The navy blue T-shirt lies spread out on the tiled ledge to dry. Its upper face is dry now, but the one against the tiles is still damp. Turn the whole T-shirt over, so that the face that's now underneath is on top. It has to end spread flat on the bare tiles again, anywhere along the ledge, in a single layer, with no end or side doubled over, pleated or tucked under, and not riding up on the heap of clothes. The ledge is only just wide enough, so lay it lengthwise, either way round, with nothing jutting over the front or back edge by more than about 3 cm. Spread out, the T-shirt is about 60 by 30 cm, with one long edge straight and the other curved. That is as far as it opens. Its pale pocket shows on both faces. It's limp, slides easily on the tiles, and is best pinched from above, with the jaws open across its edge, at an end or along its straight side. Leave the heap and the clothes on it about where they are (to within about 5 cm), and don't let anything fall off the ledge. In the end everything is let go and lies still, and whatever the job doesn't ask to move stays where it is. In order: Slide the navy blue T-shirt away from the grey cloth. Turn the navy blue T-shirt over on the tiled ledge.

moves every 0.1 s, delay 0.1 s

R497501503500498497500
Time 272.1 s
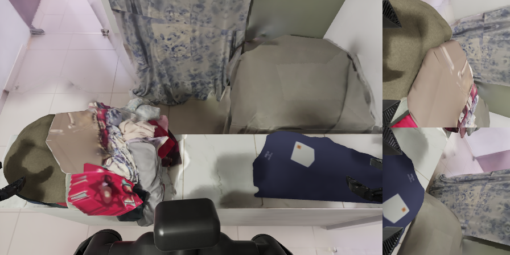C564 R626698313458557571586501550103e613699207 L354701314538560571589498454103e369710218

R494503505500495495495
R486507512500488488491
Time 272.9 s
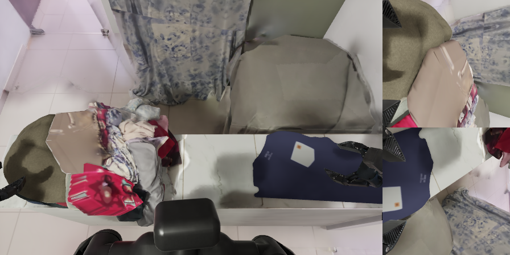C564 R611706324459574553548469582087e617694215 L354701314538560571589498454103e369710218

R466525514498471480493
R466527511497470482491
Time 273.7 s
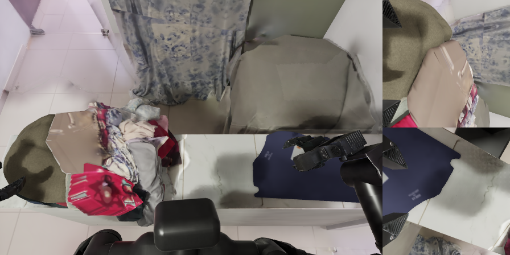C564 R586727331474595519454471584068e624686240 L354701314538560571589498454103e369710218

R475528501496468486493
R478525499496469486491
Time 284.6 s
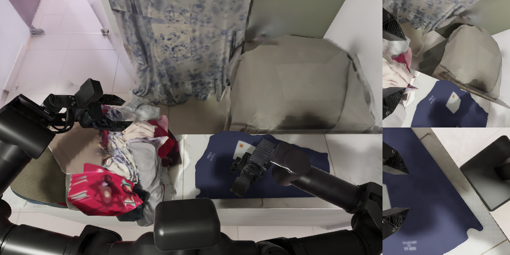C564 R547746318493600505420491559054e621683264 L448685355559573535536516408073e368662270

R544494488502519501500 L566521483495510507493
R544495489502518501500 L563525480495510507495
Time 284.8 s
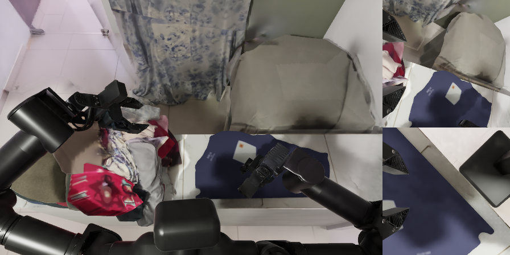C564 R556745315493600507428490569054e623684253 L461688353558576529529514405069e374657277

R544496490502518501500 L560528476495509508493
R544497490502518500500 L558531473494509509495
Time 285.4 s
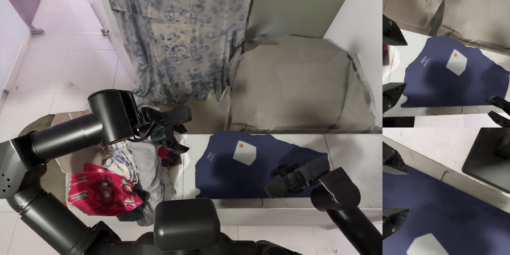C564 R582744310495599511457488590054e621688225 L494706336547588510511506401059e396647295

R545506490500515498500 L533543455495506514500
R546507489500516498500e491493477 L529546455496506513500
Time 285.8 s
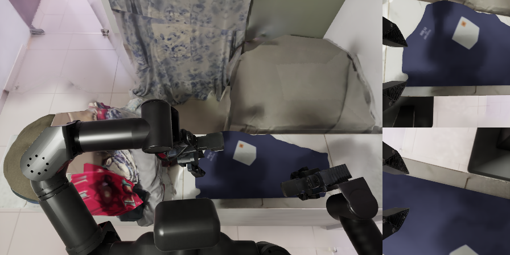C564 R600746306499599512477489597054e618688215 L508723319532595502502501400055e415642303

R541518490497514497500 L513563466
R537524491496512498500 L512565467
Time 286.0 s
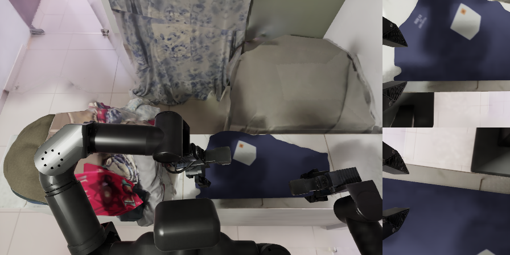C564 R609749305502599510487490599054e617686213 L512734313532595502502501400055e420644306

R525531493495508499500 L508563471
R517534496495506500500 L505560474
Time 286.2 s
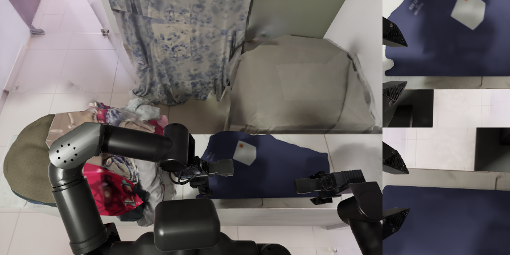C564 R615754303504600507494493600054e617686213 L515746308531595502502501400055e424649309

R508531498495503500500 L502550482
R506526498496502500500 L499542485
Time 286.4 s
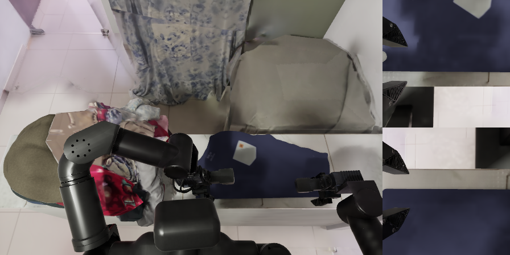C564 R618761303504600504498496600054e618685215 L517757305531595502502501400055e427655313

R503517499 L499528491e503528511
R502511499498500500500 L499518492e500524508
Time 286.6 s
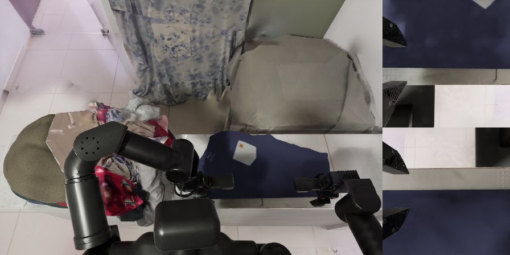C564 R619765303504600502499499600054e619685217 L516764303530595501501501400055e429660315

R501505500e502496505 L501508495
L501503499
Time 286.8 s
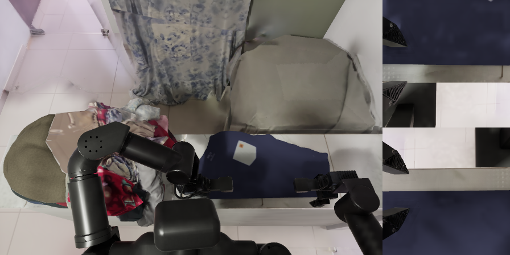C564 R619767302504600500498500600054e619685218 L516767301530595500501500400055e429664316

hold
hold
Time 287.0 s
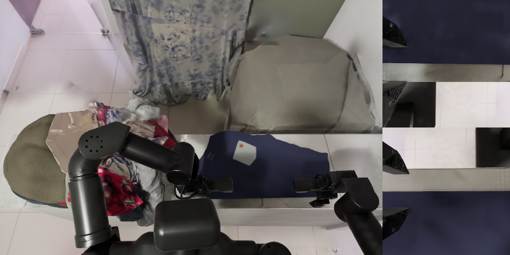C564 R619767302504600500498500600054e619684218 L516768301530595500501500400055e429664317

R501499502
hold
hold
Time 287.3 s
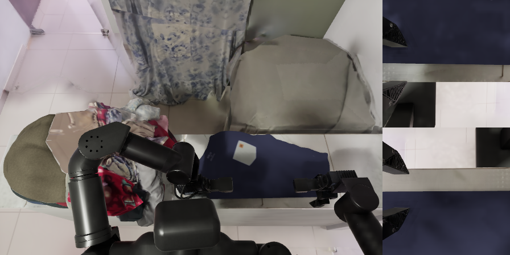C564 R619767302505600500498500600054e619684219 L516768301530595500501500400055e429664317

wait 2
R500501500 L500501500
R500502500 L500502500
R500504499 L500503500
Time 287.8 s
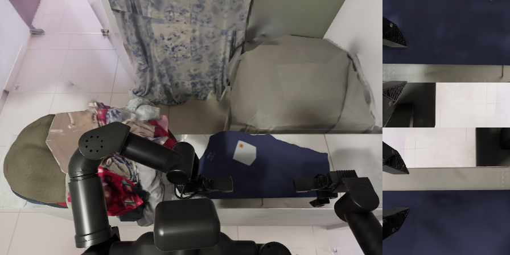C564 R619767303504600500498500600054e619684219 L517768301530595500501500400055e429665317

R500505498 L500504500
R500505498500501500500 L500504500e497512503
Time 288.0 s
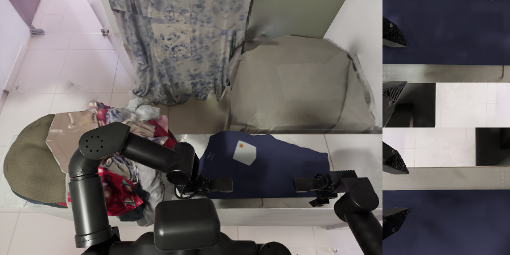C564 R619768303504600501498499600054e619684219 L517768301530595500501500400055e429665317

R500504498 L500504500e497514503
R500503498 L501503498
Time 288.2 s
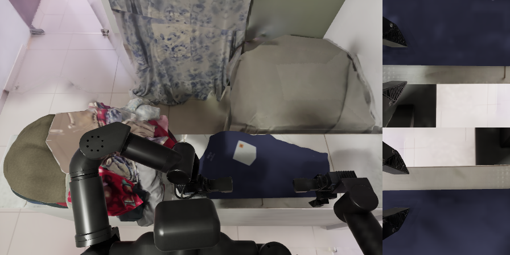C564 R619768303504600501499499600054e619684219 L516769302530595501501500400055e429667317

R501504498 L500503499
R501505498 L500503500
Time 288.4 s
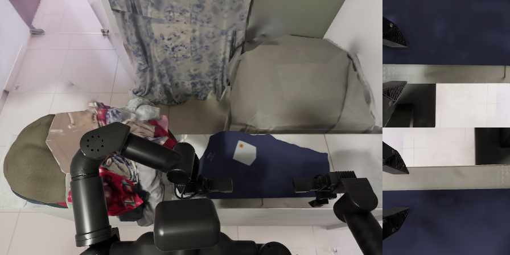C564 R619769303504600501499499600054e619684219 L516770301530595500501500400055e428669318

R501505498 L500503500
R500504498 L500504500e498511502
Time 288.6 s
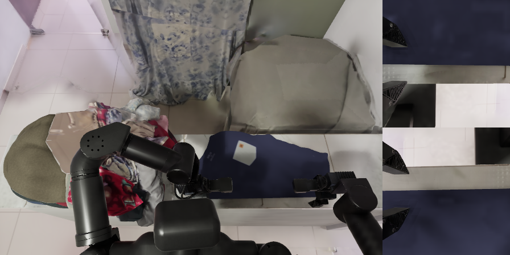C564 R619770303504600501499499600054e619684219 L516770302530595500501500400055e428669318

R500504498 L500504499e498513502
R500505498 L501504498
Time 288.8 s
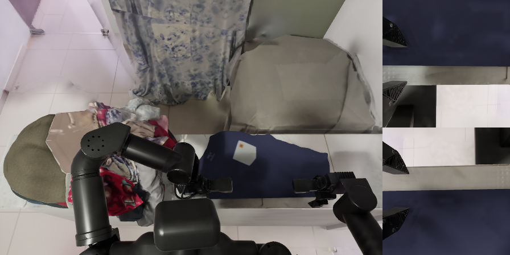C564 R619770303504600501499499600054e619684219 L516771302530595501501500400055e428671318

R500505499 L501503499
R500505499 L500503500
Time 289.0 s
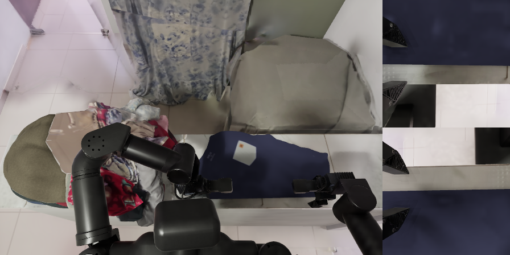C564 R619771303504600501499499600054e619684219 L517771301530595500501500400055e428673318

R501504499 L500503499
R501504498 L500504499e498510501
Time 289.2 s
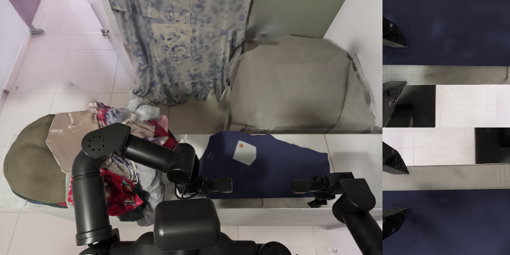C564 R619772303504600501499499600054e620684219 L517772302530595500501500400055e428673319

R501504498 L500504499e498512502
R501505498 L500504498
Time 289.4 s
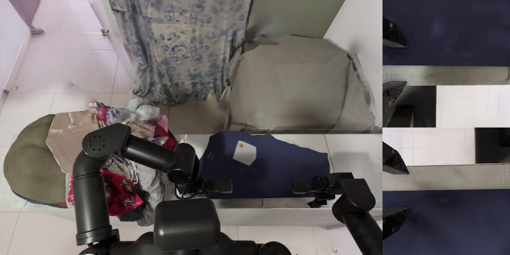C564 R619772303504600501499499600054e620684219 L516773302530595501501500400055e428675319

R501505499 L500504499
R500504499 L500503499
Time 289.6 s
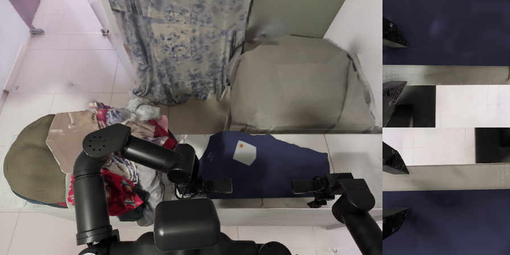C564 R619773303504600501499499600054e620685219 L517773302530595500501500400055e427676319

R500504499 L500504499
R501504499 L499504499
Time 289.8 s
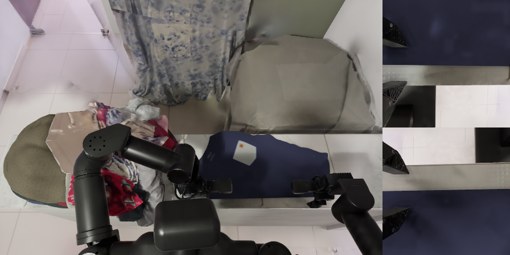C564 R619773303504600501499499600054e620685220 L517773302531595500501500400055e427677319

R500500500 L500500500
R500500500 L500500500
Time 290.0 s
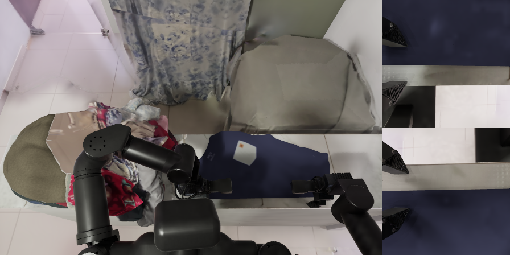C564 R619774303504600501499499600054e620685220 L517774302531595500501500400055e427677319

hold
hold
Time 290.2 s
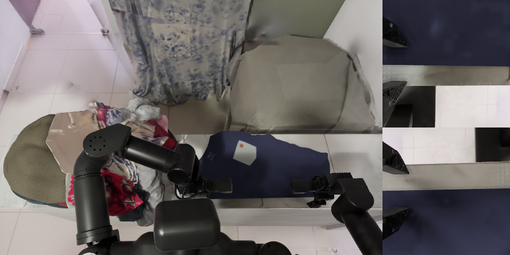C564 R619774303504600501499499600054e620685220 L517774302531595500501500400055e427677319

hold
R500501499500500500460 L500500500500500500460
R500500499500500500460 L500500500500500500460
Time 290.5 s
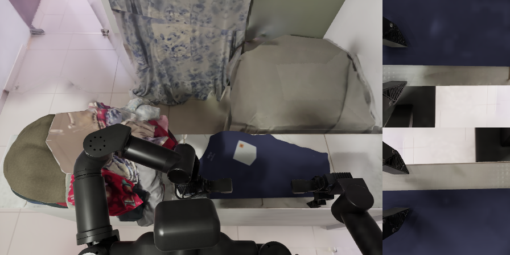C564 R619774303504600501499499600050e620685220 L517773302531595500501500400051e427677319

R500500499500500500460 L499500498500500500460
R499501497499500501472 L498501494499500500470
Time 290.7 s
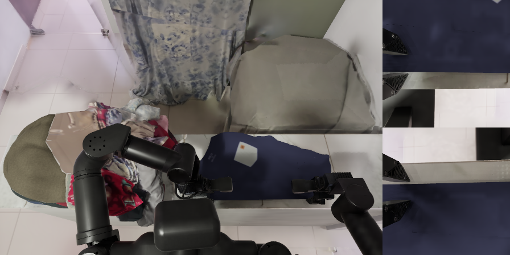C564 R620773303505600501499499600023e620685220 L517773303531595501502501400025e427676319

R499502498500500501483 L498501497499500501480
R499502499500500500492 L497502501500500501491
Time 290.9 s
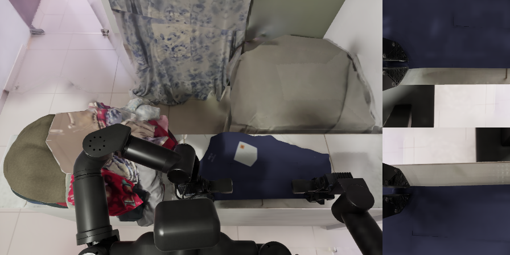C564 R620773303504600501499499600009e620685220 L517773301531595500501500400009e427676319

R499501499500500500492 L498502501500500501492e498508501
R499501499500500500492 L498502500500500500492e498508501
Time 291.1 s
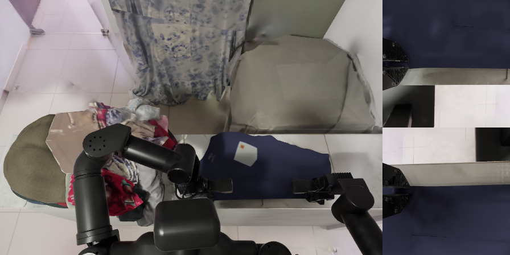C564 R619773303504600501499499600009e620685220 L517773302531595500501500400009e427677319

L498502499
L498501499
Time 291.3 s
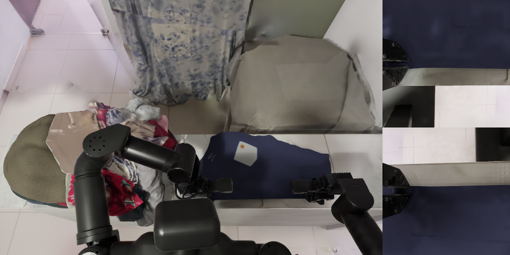C564 R619774303504600501499499600009e620685220 L517773302531595500501500400009e427678319

L498502499
L498502499
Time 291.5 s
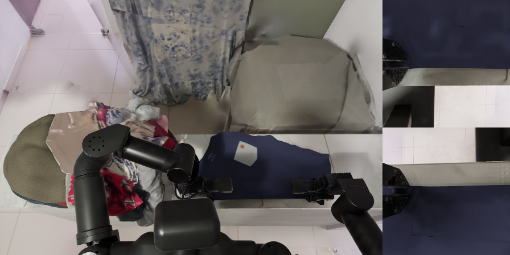C564 R619774303504600501499499600009e620685220 L517773302531595500502500400009e427678319

L498502499
L498502499
L498502499
L498502499
R500495498 L498497498
R500491497501500500492 L499492497499501501492
R502478495504500500492 L500480493497501501492
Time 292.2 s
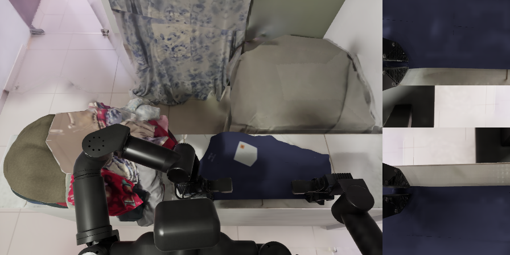C564 R619773302504600501499499600009e619684219 L517772301531595500501499400009e427677319

R504467494507500500492 L503470492496501500492
R506456493509501499492 L505460492495501500492
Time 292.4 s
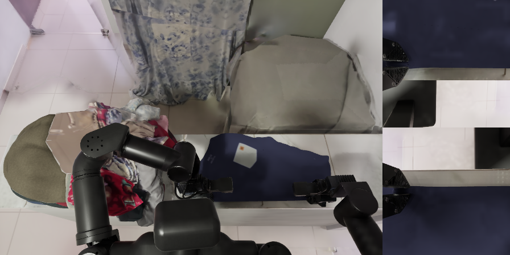C564 R619770301504600502499498600009e619684216 L517770300530595498501497400009e427676319

R507451492509501499492 L505454491493500500492
R508449492509501499492 L506451491492500500492
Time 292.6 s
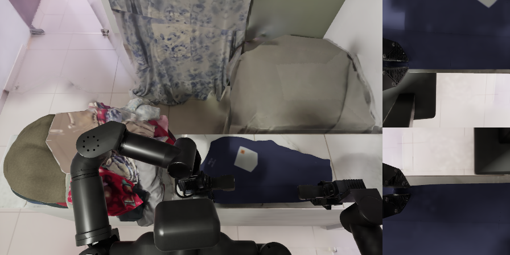C564 R619763299503600507499493600009e615684210 L517762298530595493500493400009e427671318

R509449491509501499492 L506452490492501500492
R509449491508501498492 L507452490492501499492
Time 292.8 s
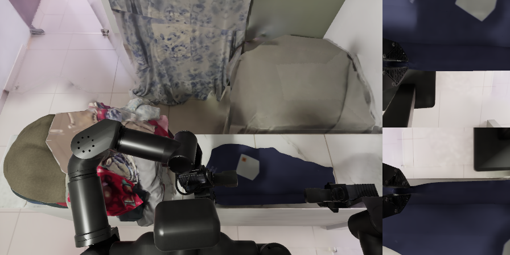C564 R620751296502599513499487599009e611684202 L518751295529594485500484401009e427665317

R510449491507501498492 L507452490491500499492
R510449491507501498492 L507452490489500500492
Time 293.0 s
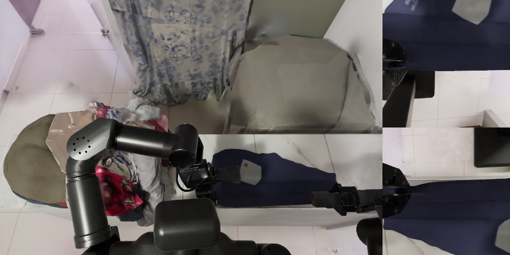C564 R621741293503598518499482598009e608685198 L519741292529593478500478403009e428660315

R512449491507501499492e489488487 L509451491487500500492
R513449491507501499492e489482489 L510451490486500500492
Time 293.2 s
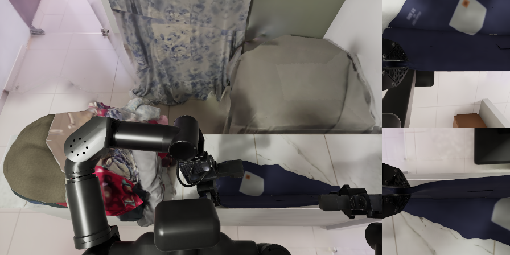C564 R622732292502598522499478598009e606684196 L520732290529591470500469405009e429657314

R514450488505502498492 L510452490485500500492e512479490
R512451487504502498492 L509453489485500500492e513477489
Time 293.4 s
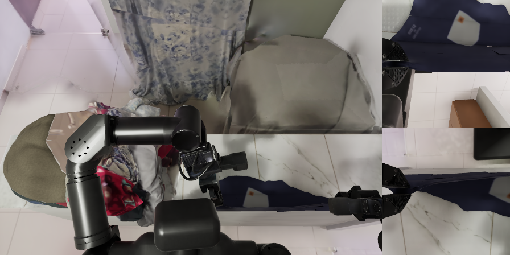C564 R624722290502597526499474597009e604681194 L522722287529587459499458409009e432654313

R510450488504501498492e492479495 L508454491487500500492
R509451486503501498492e490472495 L507454487488500500492
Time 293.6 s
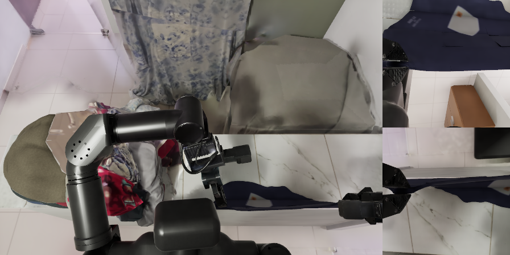C564 R625713287502596528500472596009e603679193 L523713285529582450499448414009e434650311

R510453482 L506454484489500499492e510476485
R507459482 L504460483491500500492e506472481
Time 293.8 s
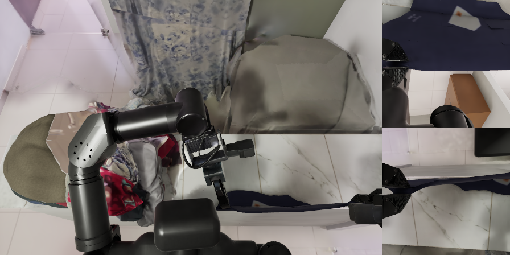C564 R626706285502596529500471596009e602675192 L524706283529578445499442418009e436648310

R505464484e489477496 L502467485495499500492
R503472486e485473494 L501475486496500500492
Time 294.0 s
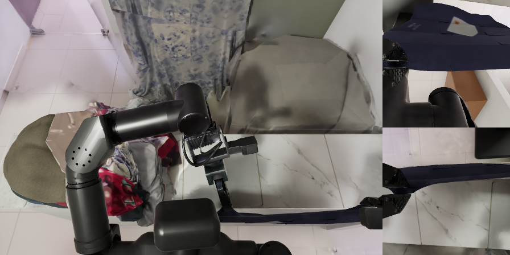C564 R627696280503596529500471596009e600671191 L525696278530573438499435424009e438642306

R504477487 L501479489497500500492
R503485492 L500486492e502484487
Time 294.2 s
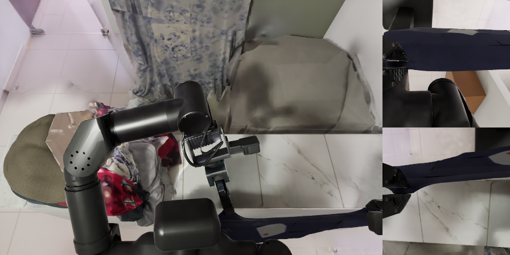C564 R628691278503596529500471596009e598667190 L526691276530571436499433426009e439639304

R502489495e488480498 L500491494499500500492e501484486
R502494497e488482498 L499497497
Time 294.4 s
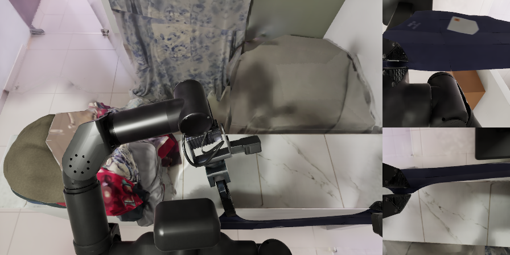C564 R628689277503596529500471596009e597666190 L526689274530569435499432427009e439637302

R503498497
R502499500
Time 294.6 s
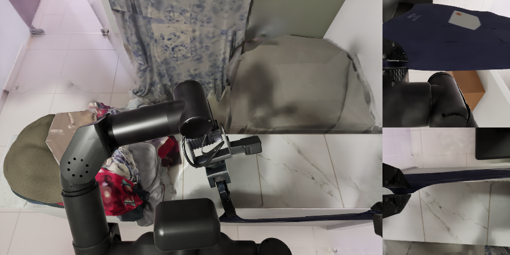C564 R628688276504596529500471596009e594661189 L526688274530570435499432427009e439635300

R502498500
R502498499
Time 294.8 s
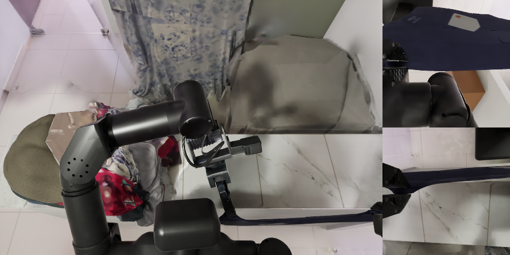C564 R628688276504596529500471596009e594661189 L526688274530570435499432427009e439635300

R502498500
R501499500
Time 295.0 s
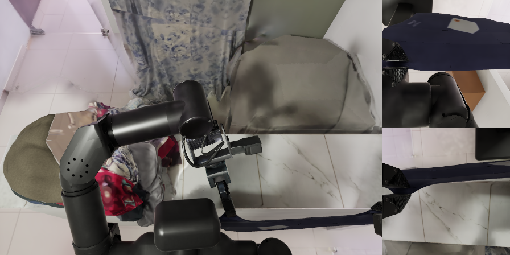C564 R628688276504596529500471596009e594661189 L526688274530570435499432427009e439635300

hold
hold
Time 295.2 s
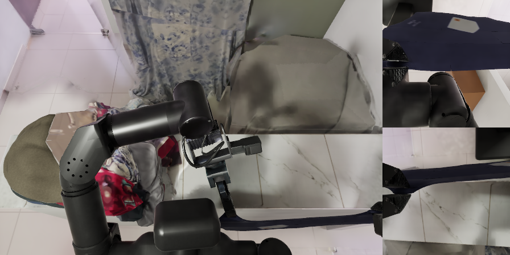C564 R628688276504596529500471596009e594661189 L526688274530570435499432427009e439635300

hold
hold
